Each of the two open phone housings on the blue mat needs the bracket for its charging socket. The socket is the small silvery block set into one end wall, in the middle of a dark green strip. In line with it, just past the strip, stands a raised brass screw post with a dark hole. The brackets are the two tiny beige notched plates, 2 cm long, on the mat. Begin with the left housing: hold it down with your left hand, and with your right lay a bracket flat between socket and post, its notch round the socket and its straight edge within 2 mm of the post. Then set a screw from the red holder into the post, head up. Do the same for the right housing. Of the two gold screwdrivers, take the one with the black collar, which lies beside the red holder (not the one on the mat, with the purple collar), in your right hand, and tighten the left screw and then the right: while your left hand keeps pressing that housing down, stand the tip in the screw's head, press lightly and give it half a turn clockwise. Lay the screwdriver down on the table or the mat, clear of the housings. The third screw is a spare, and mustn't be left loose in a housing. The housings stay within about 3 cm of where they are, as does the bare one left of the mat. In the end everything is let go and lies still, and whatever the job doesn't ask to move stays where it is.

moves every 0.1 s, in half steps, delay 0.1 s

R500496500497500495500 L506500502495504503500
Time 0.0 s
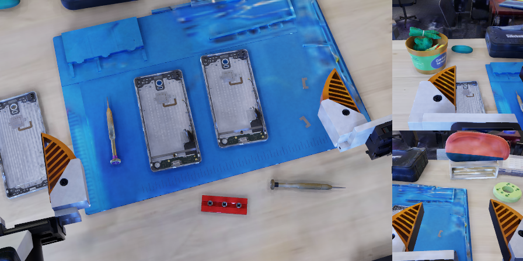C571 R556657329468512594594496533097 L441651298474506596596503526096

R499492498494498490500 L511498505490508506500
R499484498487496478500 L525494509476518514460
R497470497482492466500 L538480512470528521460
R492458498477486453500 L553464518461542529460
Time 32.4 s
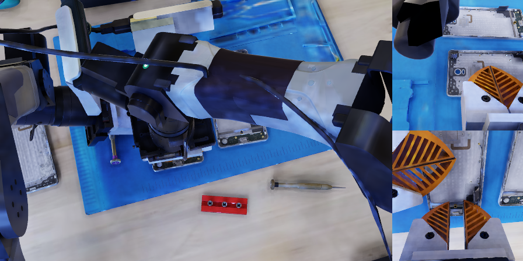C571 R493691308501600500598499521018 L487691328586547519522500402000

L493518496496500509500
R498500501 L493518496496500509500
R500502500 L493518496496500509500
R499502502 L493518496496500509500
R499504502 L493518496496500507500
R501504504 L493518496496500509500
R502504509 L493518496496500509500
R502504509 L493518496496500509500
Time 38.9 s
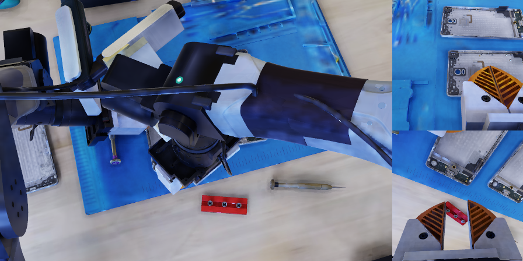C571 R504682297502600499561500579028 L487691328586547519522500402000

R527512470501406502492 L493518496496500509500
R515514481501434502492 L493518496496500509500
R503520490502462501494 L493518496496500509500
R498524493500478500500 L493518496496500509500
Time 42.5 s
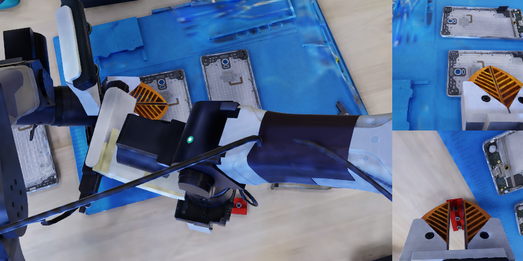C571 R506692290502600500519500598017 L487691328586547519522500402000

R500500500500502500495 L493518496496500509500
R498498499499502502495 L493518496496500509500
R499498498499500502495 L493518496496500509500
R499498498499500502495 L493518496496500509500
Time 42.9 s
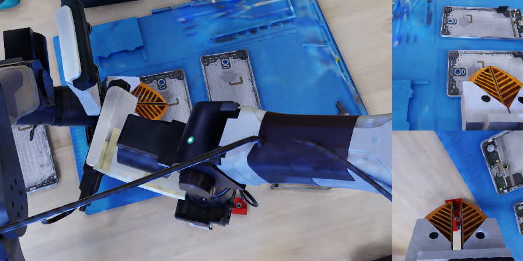C571 R506692291502600500520499598008 L487691328586547519522500402000

R499500498499500502495 L493518496496500509500
R499498498499500502495 L493518496496500509500
R499498498499500502495 L493518496496500509500
R501500498500500500495 L493518496496500509500
R500500500500500500508 L493518496496500509500
L493518496496500509500
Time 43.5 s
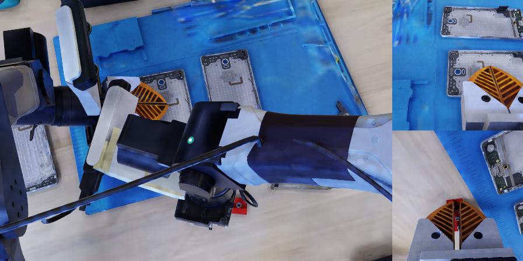C571 R506692291502600500521500598006 L487691328586547519522500402000

L493518496496500509500
L493518496496500509500
L493518496496500509500
L493518496496500509500
L493518496496500509500
L493518496496500509500
R500488500 L493518496496500509500
R500476500 L493518496496500509500
R494452507500514500500 L493518496496500509500
R486430515499530502500 L493518496496500509500
R469418533501564502500 L493518496496500509500
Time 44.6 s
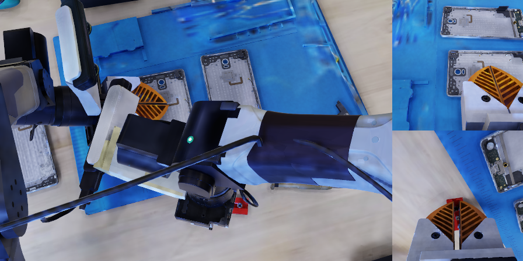C571 R506691290503600500523500597006 L487691328586547519522500402000

R459418545501592502500 L493518496496500509500
R461444556500618500500 L493518496496500509500
R466476557497632495500 L493518496496500509500
R477500550494630492500 L493518496496500509500
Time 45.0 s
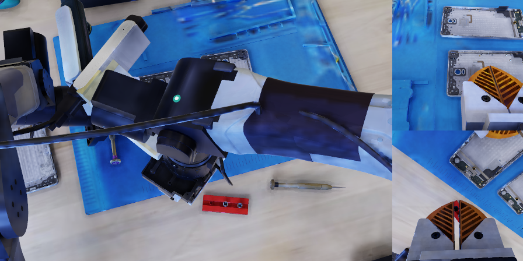C571 R496679299497600502567501574006 L487691328586547519522500402000

R476502545494626492500 L493518496496500509500
R480498536495596495500 L493518496496500509500
R484496529499570498500 L493518496496500509500
R497502520499542498500 L493518496496500509500
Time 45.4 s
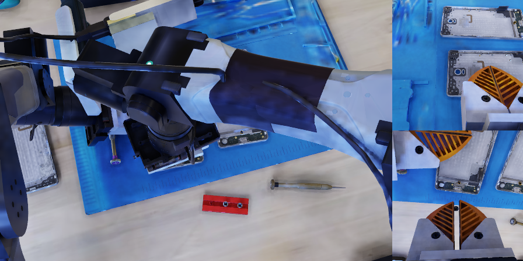C571 R493680304500600500593500536006 L487691328586547519522500402000

R502508515499524496500 L493518496496500509500
R502508515499514498500 L493518496496500509500
R502510515499508498500 L493518496496500509500
R501508513 L493518496496500509500
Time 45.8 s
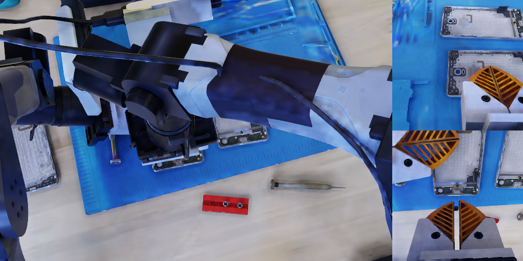C571 R493681305500600500597500523006 L487691328586547519522500402000

R501508511 L493518496496500509500
R502508509 L493518496496500509500
R502508509 L493518496496500509500
R502508507 L493518496496500509500
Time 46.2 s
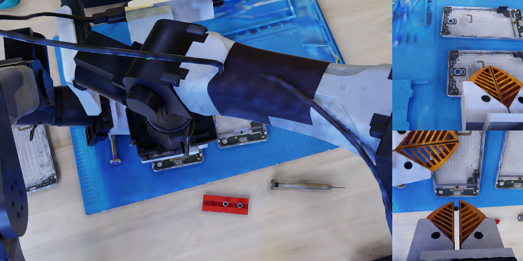C571 R493681306499600500597501523006 L487691328586547519522500402000

R504508509 L493518496496500509500
R502504507 L493518496496500509500
R500500506 L493518496496500509500
R497496503 L493518496496500509500
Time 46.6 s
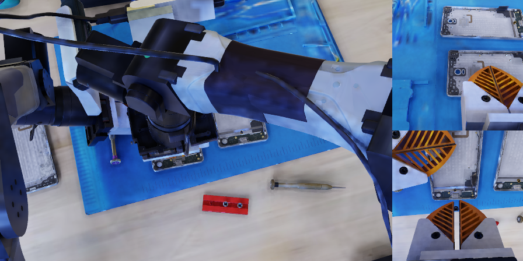C571 R493683307501600499598499522006 L487691328586547519522500402000

R498494501 L493518496496500509500
R498494501 L493518496496500509500
R500494500 L493518496496500509500
L493518496496500509500
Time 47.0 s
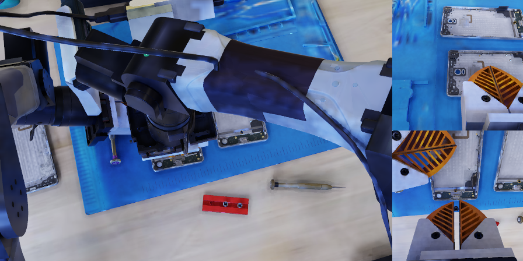C571 R493682307501600500598499522006 L487691328586547519522500402000

L493518496496500509500
L493518496496500509500
L493518496496500509500
L493518496496500509500
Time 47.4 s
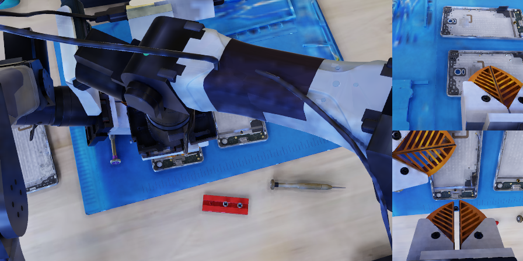C571 R493682307501600499598499522006 L487691328586547519522500402000

R497504503 L493518496496500509500
R498508506 L493518496496500509500
R498516508 L493518496496500509500
R497522510 L493518496496500509500
R495528511 L493518496496500509500
R497526510 L493518496496500509500
R498528506 L493518496496500509500
R501528504 L493518496496500509500
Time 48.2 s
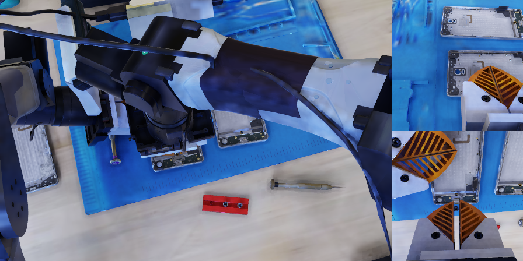C571 R492684308501600500598499521006 L487691328586547519522500402000

R503532503 L493518496496500509500
R506530502 L493518496496500509500
R508526500 L493518496496500509500
R506520500 L493518496496500509500
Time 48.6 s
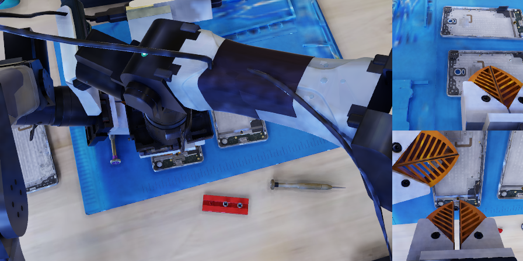C571 R492686309500600500598500521006 L487691328586547519522500402000

R506518500 L493518496496500509500
R508518500 L493518496496500509500
R508518500 L493518496496500509500
R507516498 L493518496496500509500
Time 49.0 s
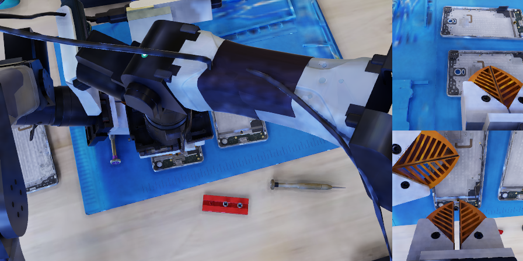C571 R492687308500600500598500521006 L487691328586547519522500402000

R504510499 L493518496496500509500
L493518496496500509500
L493518496496500509500
L493518496496500509500
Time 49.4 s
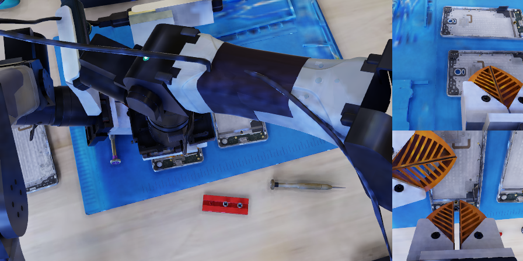C571 R493688308501600500598499521006 L487691328586547519522500402000

L493518496496500509500
L493518496496500509500
R500502500 L493518496496500509500
R500504500 L493518496496500509500
R500506500 L493518496496500509500
R500510500 L493518496496500509500
R500512500 L493518496496500509500
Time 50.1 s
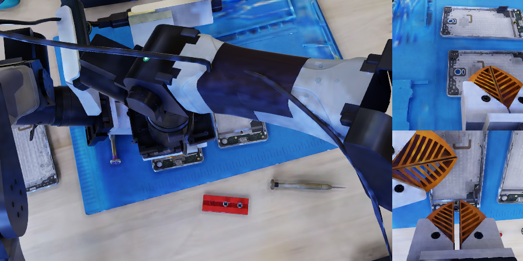C571 R493689308501600500598499522006 L487691328586547519522500402000

R500512500 L493518496496500509500
R500510500 L493518496496500509500
R498510501 L493518496496500509500
R498506501 L493518496496500509500
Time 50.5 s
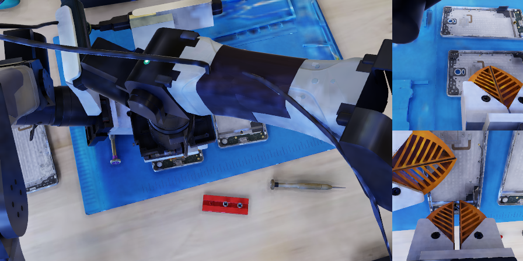C571 R493690308501600499598499522006 L487691328586547519522500402000

R498506501 L493518496496500509500
L493518496496500509500
L493518496496500509500
L493518496496500509500
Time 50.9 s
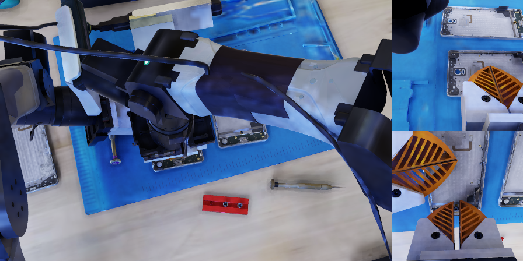C571 R493691308501600500598499522006 L487691328586547519522500402000

L493518496496500509500
L493518496496500509500
L493518496496500509500
R500498500 L493518496496500509500
R500496500 L493518496496500509500
R500496500 L493518496496500509500
R500496500 L493518496496500509500
R500494500500502500514 L493518496496500509500
R500494500 L493518496496500509500
R500490500500502500496 L493518496496500509500
R500484500500502500495 L493518496496500509500
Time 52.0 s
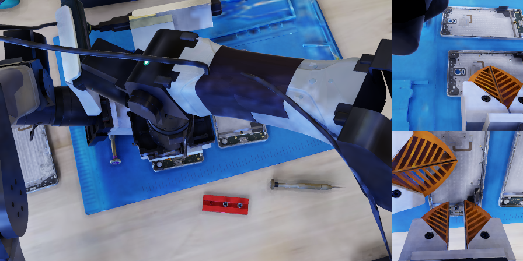C571 R493691308501600500598499522016 L487691328586547519522500402000

R498480499500500500496 L493518496496500509500
R496476501 L493518496496500509500
R493476504 L493518496496500509500
R495478503 L493518496496500509500
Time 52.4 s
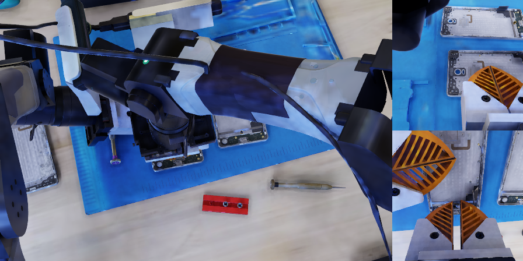C571 R493690308502600499598499522008 L487691328586547519522500402000

R495482503 L493518496496500509500
R493484502 L493518496496500509500
R493484504501502502517 L493518496496500509500
R491484504501502502517 L493518496496500509500
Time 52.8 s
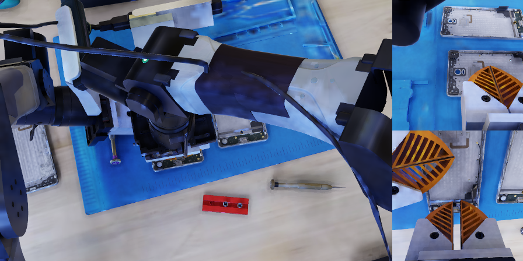C571 R493689308502600499598498522016 L487691328586547519522500402000

R493486504501502502510 L493518496496500509500
R498492501 L493518496496500509500
L493518496496500509500
L493518496496500509500
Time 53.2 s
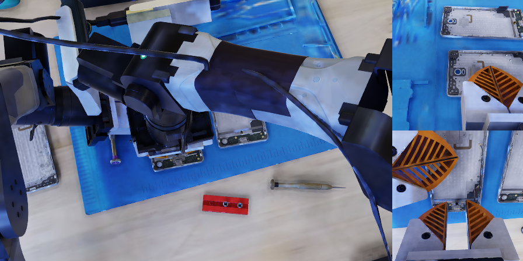C571 R493688309501600499598499522025 L487691328586547519522500402000

L493518496496500509500
L493518496496500509500
L493518496496500509500
L493518496496500509500
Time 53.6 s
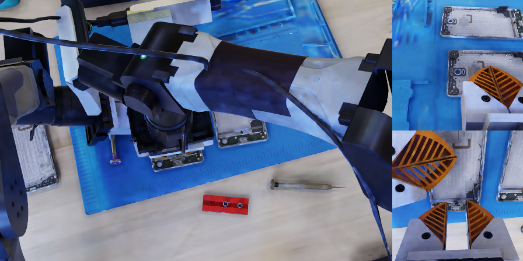C571 R493688308502600499598499521025 L487691328586547519522500402000

L493518496496500509500
L493518496496500509500
L493518496496500509500
L493518496496500509500
R498492499 L493518496496500509500
R498486499 L493518496496500509500
R510478503502506501500 L493518496496500509500
R519468507501514502500 L493518496496500509500
R550470515501534502500 L494512500496500509500
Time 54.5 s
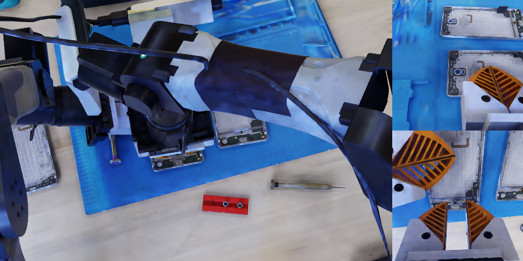C571 R493687308502600499598498519025 L487691328586547519522500402000

R579474521501552502500 L494506507496500509500
R614486524500574500500 L497492512496500509500
R625496529500588500500 L497478518498500508500
R628500532502598501500 L497462518498500508500
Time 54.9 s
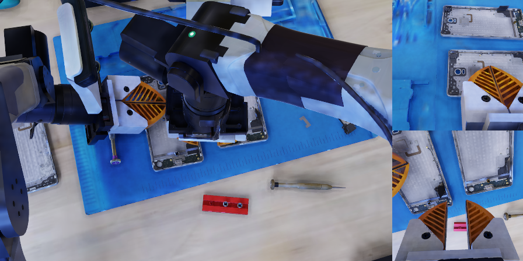C571 R510683312502600498599497487025 L487691329585549518521499402000

R630500534503604503500 L498444516
R622500532503600503500 L512430516
R616500530503596503500 L529416516
R593504524503580503500 L562416523505502495500
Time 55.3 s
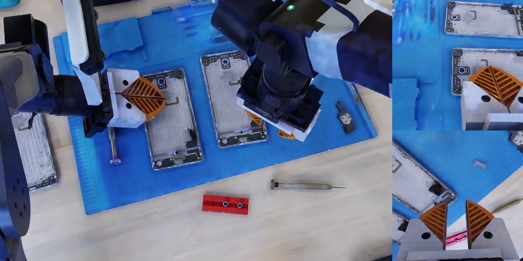C571 R532682318502600499578498438025 L487689330583553516521496402000

R578506518501566502500 L588418534508504494500
R547510510501542502500 L597428540510504494500
R526514505499524502500 L592436545510502494500
R510518501499510502500 L555438543512498493500
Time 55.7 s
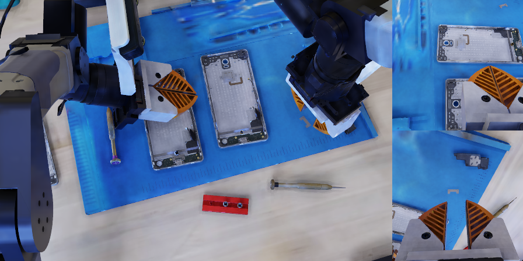C571 R542683321501600499557499418025 L502686331583554510516494401000

R506520500 L527442538512494493500
R504518499 L508446533512494493500
R505516497 L503448528512496493500
R503514497 L505448522512498493500
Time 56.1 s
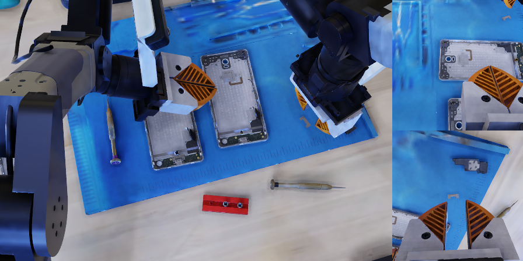C571 R543684322500600500556500417025 L505685333583554511517494402000

R503512495 L505448522512498493500
R504512493 L505448522512500493500
R503512490 L503450519514500493500
R503512490 L504456516512500495500
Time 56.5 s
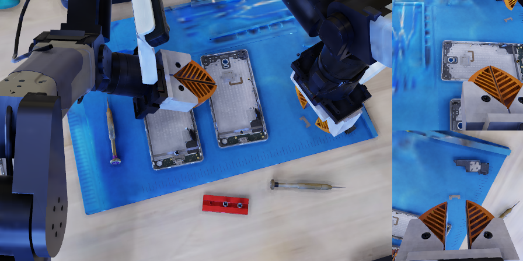C571 R543684322500600500556500417025 L505684334583554512518495402000

R502510492 L503470505506500493500
R499506496 L502488499
R499504498
L501504498
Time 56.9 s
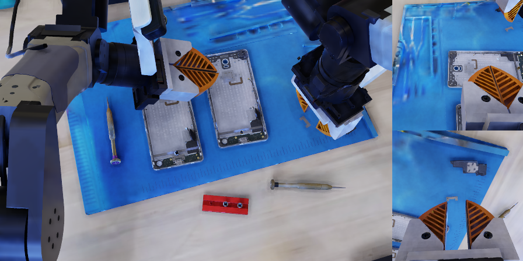C571 R543685322500600499556499417025 L505678336585551515518499402000

L501506498
L501506498
L499506498
L499508498
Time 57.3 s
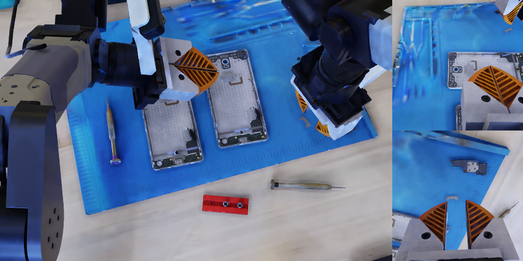C571 R543685321500600499556499417025 L505678336585551515518499402000

L499508498
L501508498
L501506498
L501506498
L501506498
L501506498
L501506498
L501506498
L501506498
L501506498
L501504498
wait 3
R499504504501498498500
R500508506
R499516510500496500500
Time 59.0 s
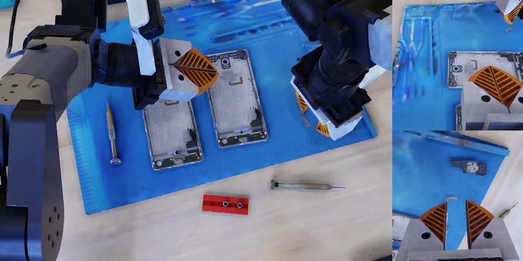C571 R543686321501600498556498417025 L505678336585551515518498402000

R498520514502494501500
R498522514504494501500
R497514512504494501500
R496512509
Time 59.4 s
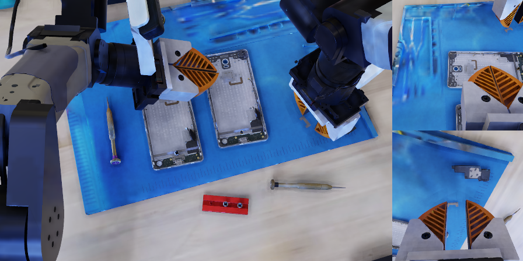C571 R544690322501600497558497419025 L505678336585551515518498402000

R495512511
R497516510
R498514508
R498510508
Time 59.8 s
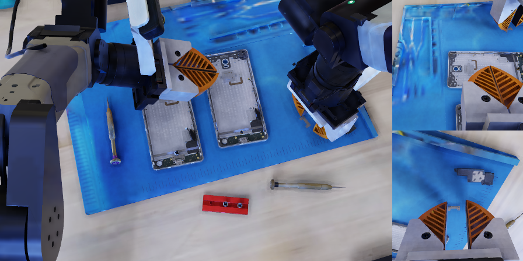C571 R543692322501600498559498419025 L505678336585551515518498402000

R498506508
R498504508
R498504506
R498502506
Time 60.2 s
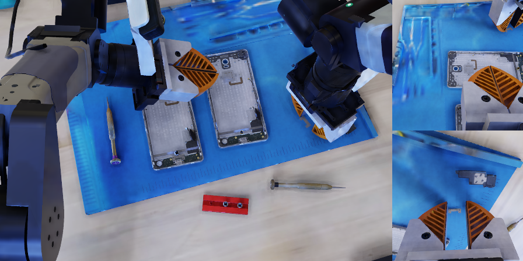C571 R543693323500600498559498419025 L505678336585551515518498402000

R499502504
R499500504
R499500504
R499500504
R499500504
hold
R499500504
hold
hold
R499500504
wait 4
R501500502500500500495
R501500502500500500495
R501500502500500500492
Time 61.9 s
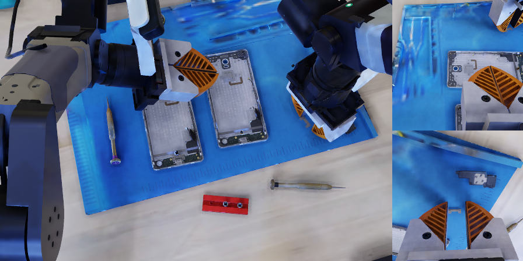C571 R543693322501600498559498419021 L505678336585551515518498402000

R499500504502500501493
R499500504502500501495
R499500504
R499500504
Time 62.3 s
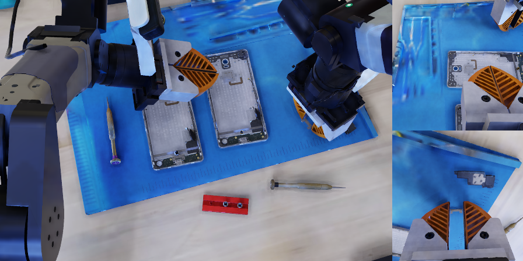C571 R544693322501600498559498419018 L505678336585551515518498402000

R499500504
R499500504502500501507
R499500504
R499500504
R499500504
R499500504
R499500504
R499500504
R499500504
R499486504 L508498502
R499472504 L515498506
R487452501502484501500 L526494511
R475430502502470501500 L537492516
R454428494502436501500 L539498518
R438438477498408499500 L531506523
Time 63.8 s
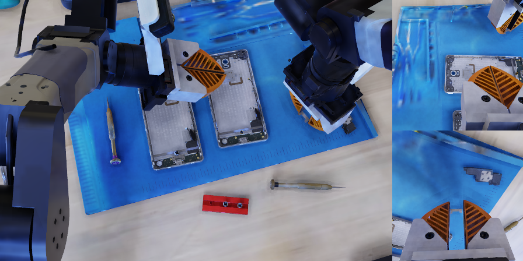C571 R540687325500600501568501427018 L510679335585551513517496402000

R429460463495384497500 L517522523506498502500
R428476460493370494500 L507534522506498502500
R433488464494374492500 L502544517506500502500
R440490468494382492500 L501550513506500502500
